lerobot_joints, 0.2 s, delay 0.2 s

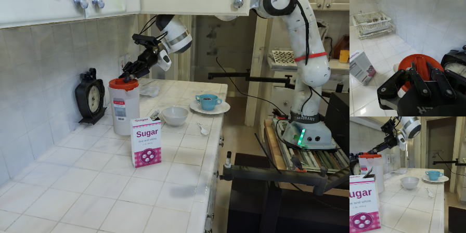R joints -9 24 19 -99 79 144 71, 770 192 233, 54 72 -45, 80 -60 0, 33. Camera 393 1181 523, 15 -90 -40, -99 -17 1
{"j1.pos": -9.4, "j2.pos": 24.1, "j3.pos": 18.7, "j4.pos": -99.3, "j5.pos": 79.3, "j6.pos": 144.5, "j7.pos": 70.6, "grip.pos": 38}

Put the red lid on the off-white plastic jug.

{"j1.pos": -9.5, "j2.pos": 23.1, "j3.pos": 18.3, "j4.pos": -99.1, "j5.pos": 77.4, "j6.pos": 143.7, "j7.pos": 73.2, "grip.pos": 50}
